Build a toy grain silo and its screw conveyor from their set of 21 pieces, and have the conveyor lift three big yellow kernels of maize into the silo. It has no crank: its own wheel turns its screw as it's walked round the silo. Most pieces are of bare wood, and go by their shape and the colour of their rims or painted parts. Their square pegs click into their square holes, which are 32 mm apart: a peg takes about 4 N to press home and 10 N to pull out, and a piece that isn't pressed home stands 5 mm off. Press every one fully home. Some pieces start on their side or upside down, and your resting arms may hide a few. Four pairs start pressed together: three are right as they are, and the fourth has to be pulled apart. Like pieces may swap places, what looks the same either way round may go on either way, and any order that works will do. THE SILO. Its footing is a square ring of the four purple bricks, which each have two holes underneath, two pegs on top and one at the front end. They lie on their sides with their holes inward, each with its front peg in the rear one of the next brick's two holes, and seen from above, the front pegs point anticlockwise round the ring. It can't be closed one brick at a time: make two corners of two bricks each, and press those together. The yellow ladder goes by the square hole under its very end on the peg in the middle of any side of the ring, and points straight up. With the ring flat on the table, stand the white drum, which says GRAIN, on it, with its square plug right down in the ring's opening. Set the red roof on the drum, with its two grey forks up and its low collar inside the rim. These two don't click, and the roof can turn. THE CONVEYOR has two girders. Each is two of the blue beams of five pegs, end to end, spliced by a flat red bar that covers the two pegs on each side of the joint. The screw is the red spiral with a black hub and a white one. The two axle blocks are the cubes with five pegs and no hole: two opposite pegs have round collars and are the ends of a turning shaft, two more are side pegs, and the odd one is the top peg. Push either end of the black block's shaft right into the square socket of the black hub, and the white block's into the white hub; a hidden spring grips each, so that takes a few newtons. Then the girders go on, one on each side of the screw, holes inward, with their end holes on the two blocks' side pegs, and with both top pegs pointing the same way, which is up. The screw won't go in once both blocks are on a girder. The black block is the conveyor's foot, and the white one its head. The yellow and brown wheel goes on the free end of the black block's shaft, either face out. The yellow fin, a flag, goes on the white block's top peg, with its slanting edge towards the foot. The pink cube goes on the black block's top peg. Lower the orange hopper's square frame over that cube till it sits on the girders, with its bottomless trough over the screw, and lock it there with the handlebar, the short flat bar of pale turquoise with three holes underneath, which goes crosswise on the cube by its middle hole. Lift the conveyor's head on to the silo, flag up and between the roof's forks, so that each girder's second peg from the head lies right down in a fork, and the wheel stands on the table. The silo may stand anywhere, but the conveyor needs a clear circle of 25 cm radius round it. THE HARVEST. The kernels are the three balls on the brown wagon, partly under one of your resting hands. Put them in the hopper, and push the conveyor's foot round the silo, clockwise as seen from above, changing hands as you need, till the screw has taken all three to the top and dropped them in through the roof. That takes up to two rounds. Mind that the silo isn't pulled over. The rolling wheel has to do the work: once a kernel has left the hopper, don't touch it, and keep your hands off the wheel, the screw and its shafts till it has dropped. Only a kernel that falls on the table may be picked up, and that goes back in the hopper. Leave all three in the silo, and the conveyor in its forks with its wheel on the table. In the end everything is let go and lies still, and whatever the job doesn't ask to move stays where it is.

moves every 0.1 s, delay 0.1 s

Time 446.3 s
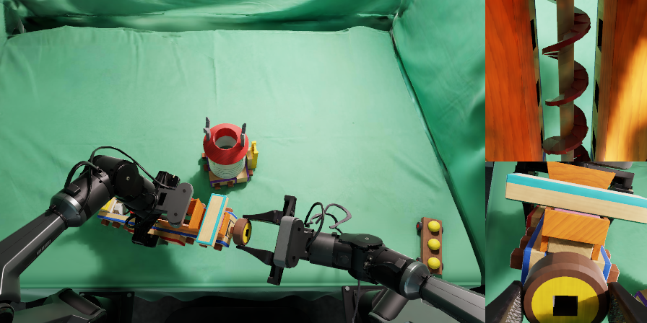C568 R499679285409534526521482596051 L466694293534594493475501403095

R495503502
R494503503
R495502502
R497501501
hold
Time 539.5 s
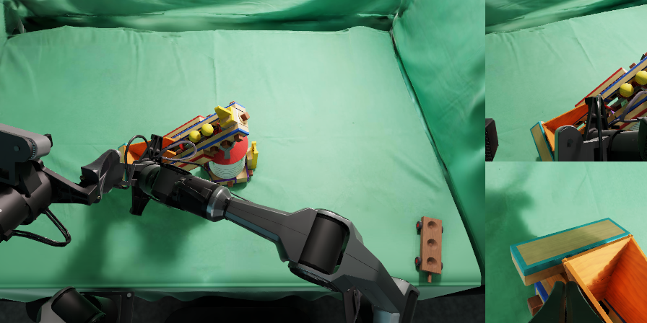C568 R443690321449575542522464591000 L441624307521552582597500475090

hold
R505492489500499500540 L500484506503498498460
R510486479499499500540 L500468512506497495460
R523471477499501501540 L495449521510494492460
R533461479499502501540 L490438527513491490460
R544453488499505503540 L478462528509487494460
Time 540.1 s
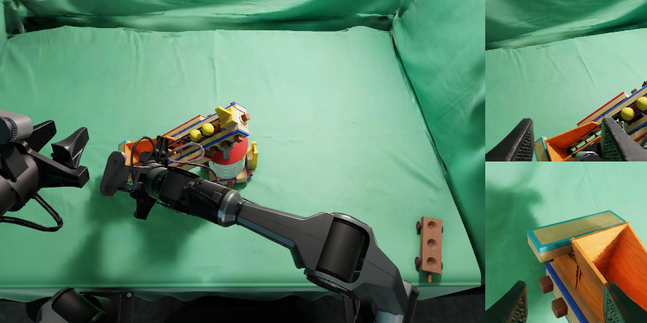C568 R449680317448574543524465590063 L438610312518544588598496482025

R551451495498508504528 L467491527504484497476
R555450502497510506511 L467531514495486501500
R555450504497511508500 L473557503489489503500
R553449504497511510500 L480573492485493504500
R550449502497511511500 L482574486485494503500
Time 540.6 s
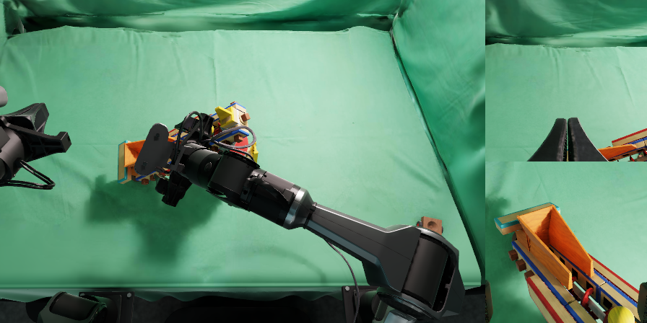C568 R471653320445566551540468586090 L425624318500554584600497502000

R550450503497512512500 L485571481486495502500
R551451503497512512500 L487570479486496502500
R555456505495514512500 L490565479487496501500
R558460506494515512500 L492560480488497501500
R558482508489517509500 L495542485492498500500
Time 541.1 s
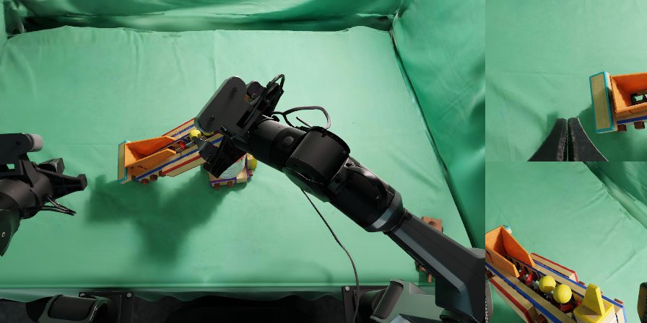C568 R491632324444557561560477577090 L420652309493571570600500509000

R557503510485518507500 L497527490495499500500
R542523508482514502500 L499516493498500500500
R528535505482510499500 L500513495499500500500
R513535502485505498500 L500512495499500500500
R505530500489503498500 L500512495499500500500
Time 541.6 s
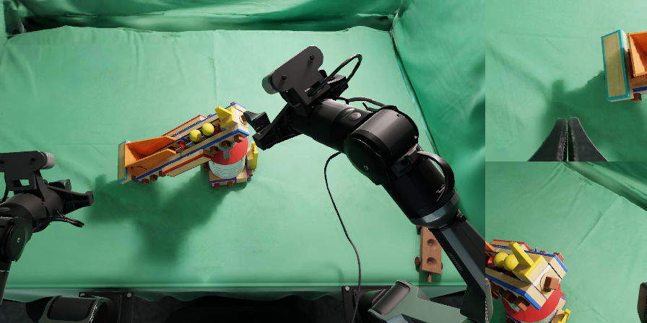C568 R512631330455563563577492563090 L419663305492577563599501510000

R499521499492501498500 L499512495499500500500
R497515498494500498500 L499513495498499500500
R496512498495499499500 L513514500495500493500
R496512499495499499500 L527514506493500487500
R496511499496499499500 L547517510487499478500
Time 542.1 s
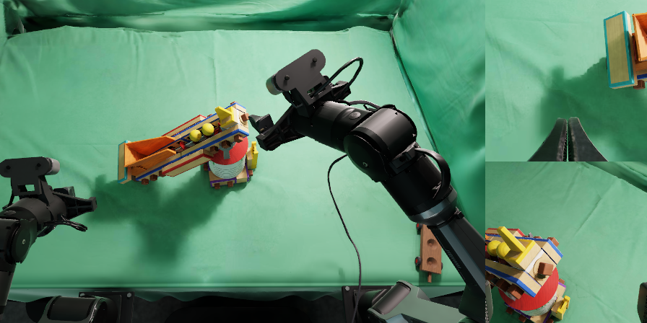C568 R514635330457566562579494561090 L420668303494581559599499511000

R495511499496499499500 L562520513481498471500
R496510499496499499500 L572518512477496468500
R497507498497499499500 L575516508475495468500
R498504498 L573517505474493471500
R499501499 L571519502473493474500
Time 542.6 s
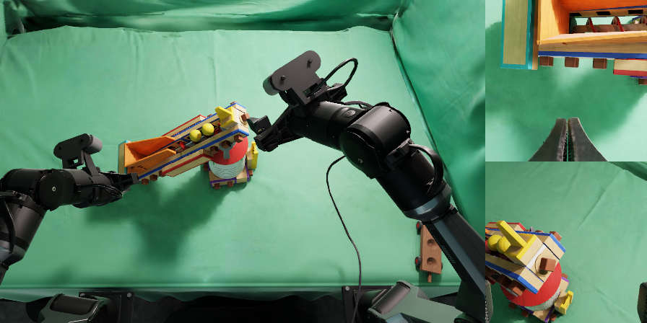C568 R513637329457568559579496562090 L445678309527590534591465520000

L553525502482495482500
L536530503490496490500
L520529504497498496500
L512527502
L507517500
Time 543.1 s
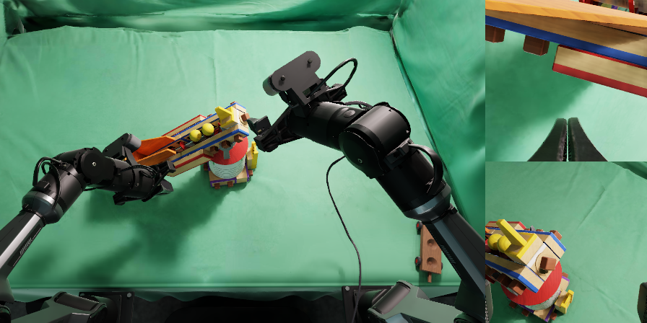C568 R513638329457569559579496562090 L463690311544588517581453535000

L504509499
L503504498
L502503498
L502503497
L502503497
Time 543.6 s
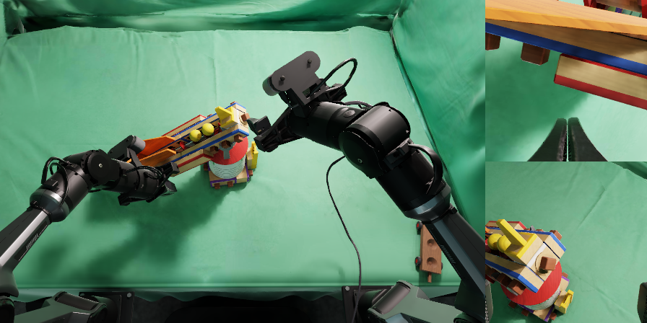C568 R513638329457569559578496562090 L464692311544588518581453534000

L501502498
hold
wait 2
L500500505
L499500511
L496499519
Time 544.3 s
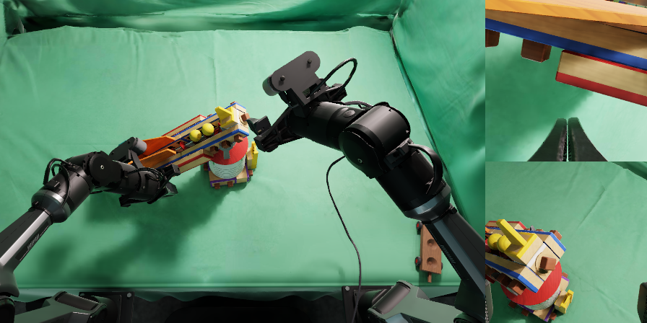C568 R513638329457569559578496562090 L464693311544588517582453534000

L493496525501499499500
L490495529501498499500
L488496530
L488496532501498500500
L488496535
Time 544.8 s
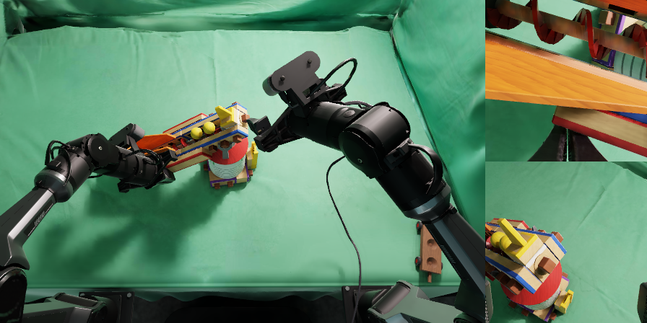C568 R513638329457569559578496562090 L462693320544588517581453534000

L491495536
L493495536501498500500
L495495536
L497495536501498500500
L500495536
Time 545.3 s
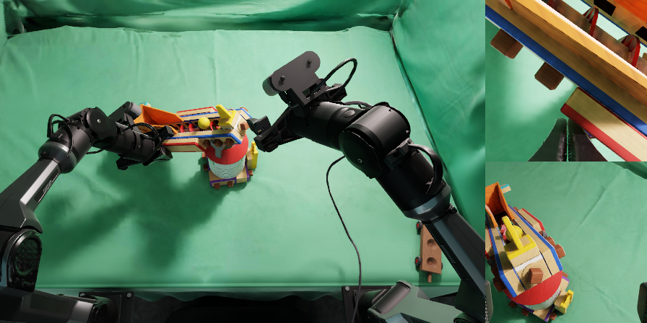C568 R513638329457569559578496562090 L460693335544588519580452535000

L502495535501497500500
L504495534500497500500
L506495533500497500500
L510495531504505502500
L513494530508513504500
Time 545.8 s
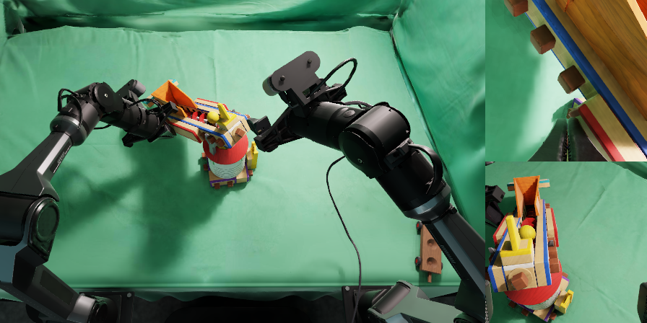C568 R513638329457569559578496562090 L461693349544588520580452536000

L517494528512516503500
L519494526513517501500
L522494524512511495500
L525493524511505488500
L528492524505502481500
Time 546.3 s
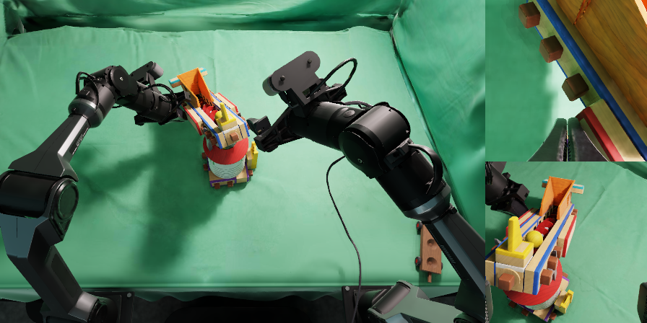C568 R513638329457569559578496562090 L469694359549584524584447514000

L530491523499502477500
L530490520493502475500
L529489516489503475500
L528490511486497475500
L528490508485492476500
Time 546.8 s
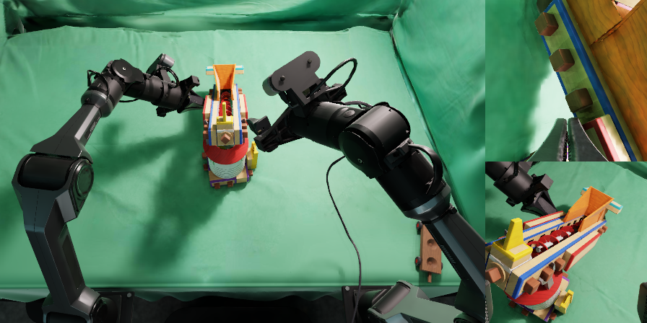C568 R513638329457569559578496562090 L480694367571568520565426518000

L528490506486490480500
L529490504487490484500
L532491502492493490500
L535492500496496495500
L536493497498498497500
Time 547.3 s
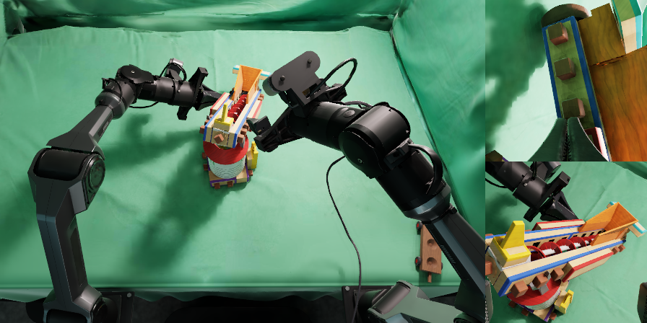C568 R513638329457569559578496562090 L491693370582554521544418537000

L536493495
L532492493
L529492492
L519492495
L511493497
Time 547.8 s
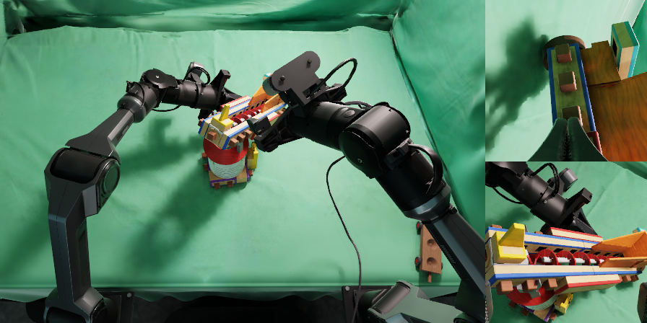C568 R513638329457569559578496562090 L503693369582553522543418539000

L505493499
L503493500
L503493500
L503493500
L502493499
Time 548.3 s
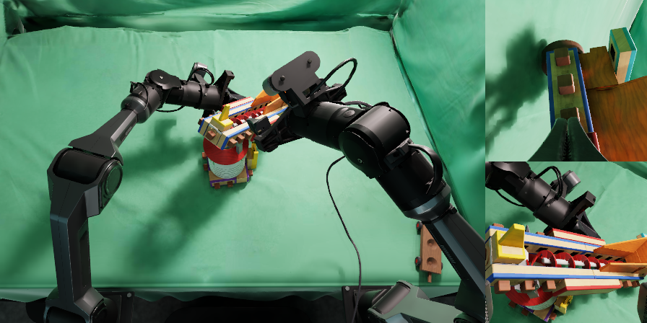C568 R513638329457569559578496562090 L504693369582553522543418538000

L502495499
L501496498
L501497498
L501498498
L501498498
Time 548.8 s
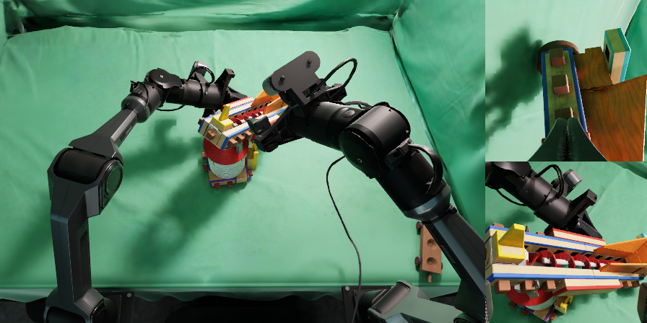C568 R513638329457569559578496562090 L505692369582553522542418539000

L501498498
L501498498
L501498498
L500499499
hold
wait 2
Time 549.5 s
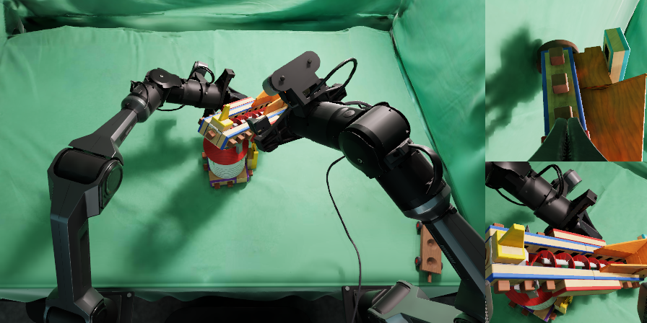C568 R513638329457569559578496562090 L505692369582552522542418539000

hold
hold
R488503506498500499500 L492497503
R476506512496500498500 L484495507
R461512518494500497500 L476491505
R454516521494501496500 L469489504
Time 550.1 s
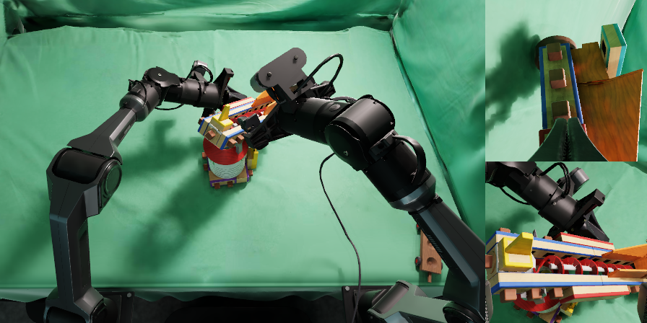C568 R507639331457571556577497563090 L504690368583551520542418538000

R458517519495501496500 L471491503501497502500
R464516515496502496500 L475497502500497502500
R476510510498502497500 L483503502500497502500
R484505507 L488507502500498502500
R493500504 L490508504500498502500
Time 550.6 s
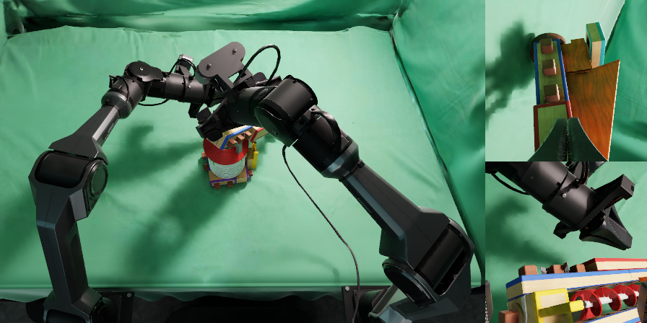C568 R491648336462578550577497563090 L497684368584550521540417538000

R498497503 L491508505500498502500
R501496502 L491508505500498502500
R502496502 L492508505500498502500
R501497501 L493507504
R501498500 L495506503
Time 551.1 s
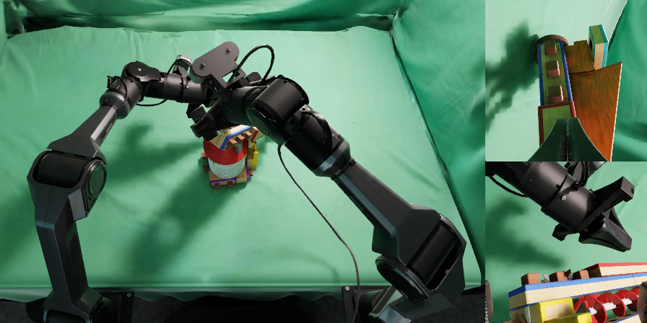C568 R490648337463578551578496563090 L496685368583551521541417539000

L497505502
L499503502
L500502502
L500501502
hold
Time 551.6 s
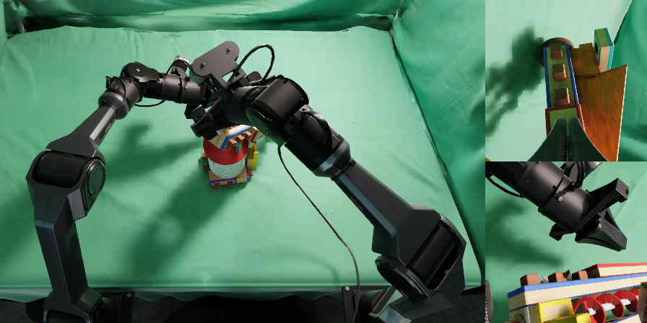C568 R490648337463577551578496562090 L495686368583552522541418539000

hold
hold
hold
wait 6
R511502493 L490494498500500500540
R522503485 L481488495500500500540
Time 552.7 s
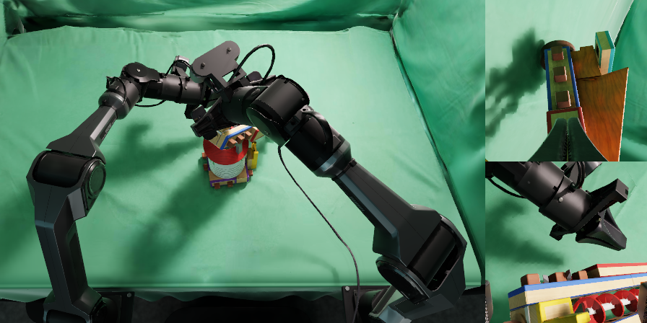C568 R491648336463578551578496562090 L494686368582552522541418539012

R530502479500500500500 L472483492500500500540
R533500479 L468479489500501500540
R527500484 L473482490500502500540
R520500488 L479486490500503499528
R510500494 L490491490499503499511
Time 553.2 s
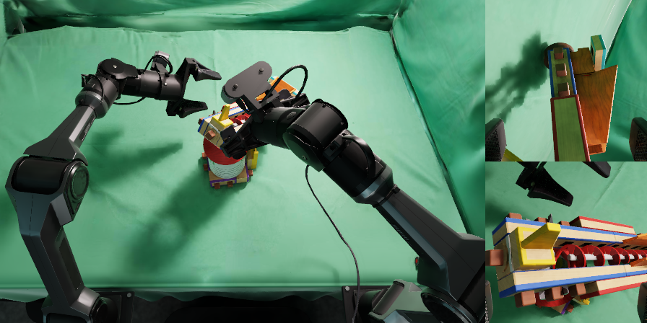C568 R503649328465578551578495562090 L484681367582552524541418539084

R503500498 L496495491499503499500
L499496493
R498499502 L500497494
R498499502 L500497494
R498499502 L500497494
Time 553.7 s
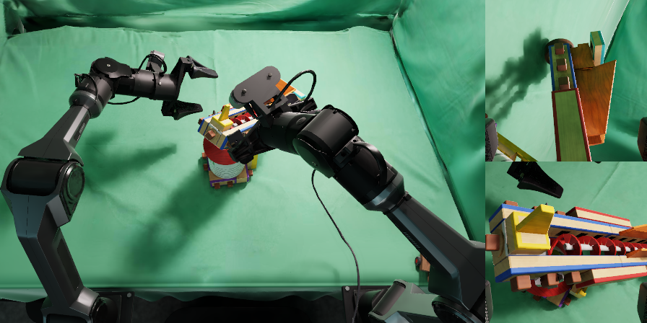C568 R505649327464578551578495562090 L482680366582552523541418540090

R499499502 L500497495
L499498497
hold
hold
hold
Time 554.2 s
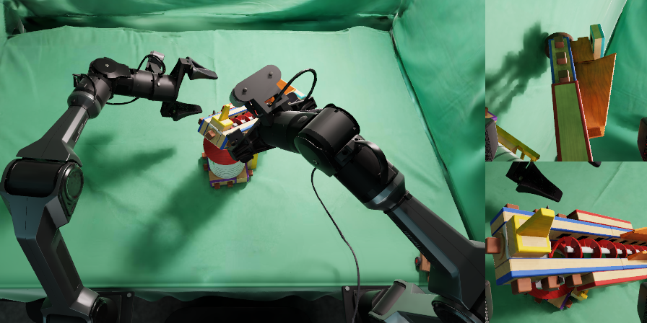C568 R505648327463578551578496562090 L482679365583552522541418539090

hold
hold
hold
hold
hold
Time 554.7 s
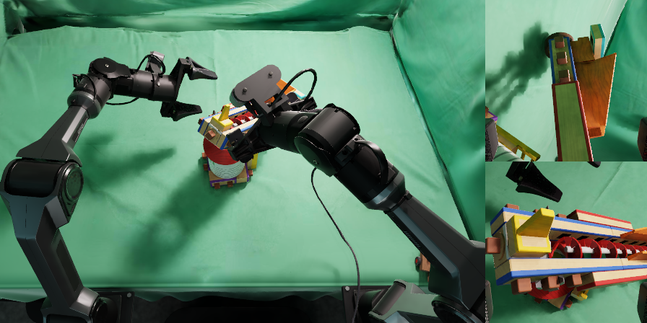C568 R505648327463578551578496562090 L482679365583552522541418539090

hold
hold
hold
hold
hold
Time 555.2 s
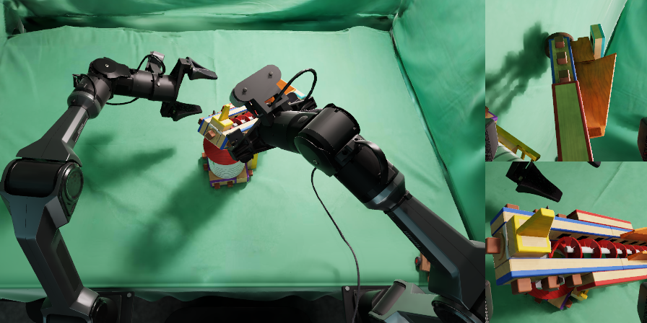C568 R505648327463578551578496562090 L482679365583552522541418539090

hold
hold
hold
hold
hold
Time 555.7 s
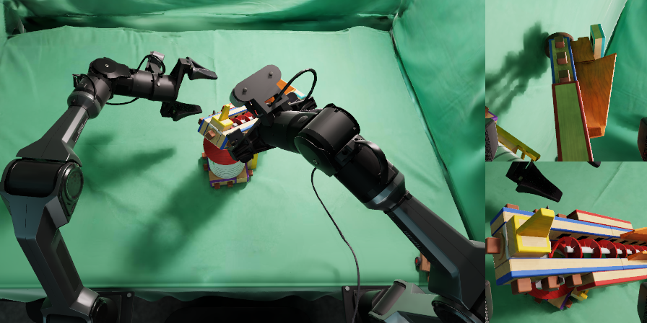C568 R505648327463578551578496562090 L482679365583552522541418539090

done
